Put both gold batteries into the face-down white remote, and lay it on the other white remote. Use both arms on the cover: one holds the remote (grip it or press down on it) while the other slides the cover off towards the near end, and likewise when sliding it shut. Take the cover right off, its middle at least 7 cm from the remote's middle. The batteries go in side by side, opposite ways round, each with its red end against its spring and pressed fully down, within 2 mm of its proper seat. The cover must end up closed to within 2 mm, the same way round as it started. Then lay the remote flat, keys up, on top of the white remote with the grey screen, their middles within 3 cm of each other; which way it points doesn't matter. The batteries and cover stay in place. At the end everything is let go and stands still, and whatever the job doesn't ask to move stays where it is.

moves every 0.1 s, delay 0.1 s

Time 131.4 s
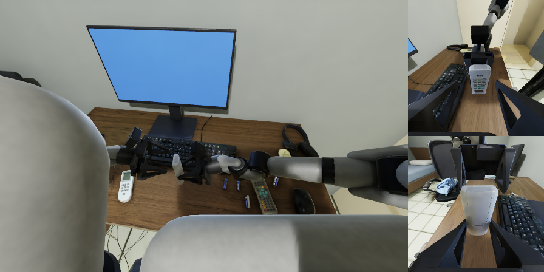C545 R480617329404529500500499600045e595563291 L475604330597525501501501400073e418530273

R500494504 L510503498
R500493504 L509503499
R500494503 L510503499
R500494503 L509503499
R500495502 L509504499
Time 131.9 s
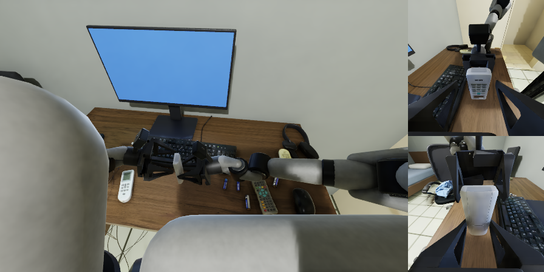C545 R480616330404527501501499600045e595564290 L479605330597525501501501400073e418531274

R500497501 L509503499
L509503498
L505502499
L503502499
L501502499
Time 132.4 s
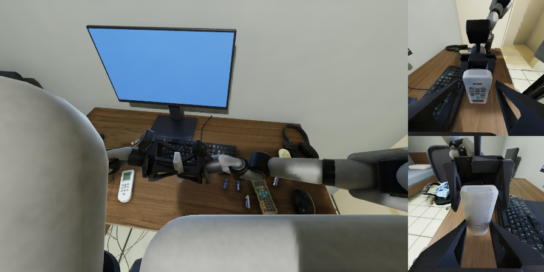C545 R480616330404527501501499600044e596564290 L481606330597525501501500400073e419531275

L501501499
L501501499
L501501499
L501501499
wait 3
L500500500500501501461
L500500500500501501461
L500499500500500500476
L499500500500500500491
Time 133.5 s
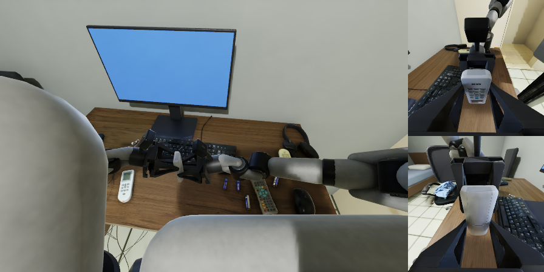C545 R480616330404527502502499600044e596564290 L482606330597526500500500400044e419531275

L499500500500500500491
L500500500500500500491
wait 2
R500500499500500500525
R500500499500500500525 L500499499
R512497499500499500518 L494498500
R525495498 L487497502
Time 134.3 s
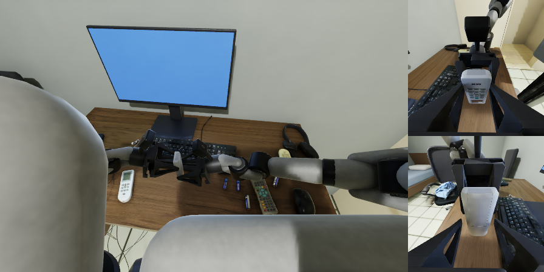C545 R480615329403526501501499600066e596563290 L482606330597526499499500400044e419531275

R534496500 L481496502501501502490
R535496501 L474495502502502504490
R534494501 L476500499502507509490
R534493502 L481502500503510513490
R522496502 L484503500504512514490
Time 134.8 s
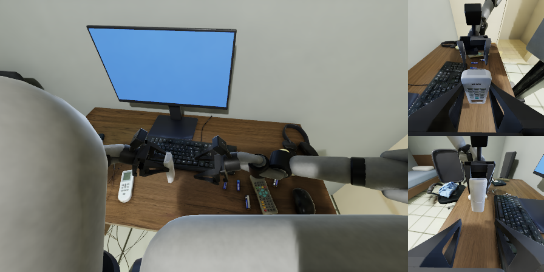C545 R496611329403525500500499600067e605556285 L473606329593536491490501401044e419529275

R510499502 L483504500504512514490
L484505500504513515490
L485505500504513515490
L485505500504512514490
L484506498503512514490
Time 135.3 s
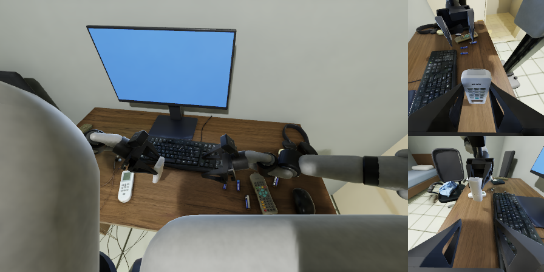C545 R499611329404526501501499600067e607553284 L466610328579557477470503405044e420525277

L484506499504513514490
L484504500506513513490
L485504499507513513490
L486504499508512512490
L487503501509512511490e499494497
